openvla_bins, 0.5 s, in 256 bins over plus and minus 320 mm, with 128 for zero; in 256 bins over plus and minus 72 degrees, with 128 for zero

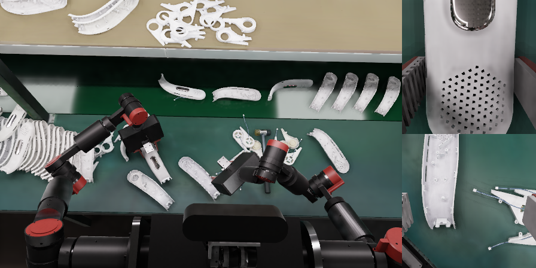R 72 123 1086, -30 7 95, 72 -63 27, 69. L -197 65 1252, 11 57 81, -88 44 -19, 51. Camera 1202, 1 -38 -92

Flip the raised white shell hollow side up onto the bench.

128 128 128 128 128 128 253 129 121 111 128 128 128 38
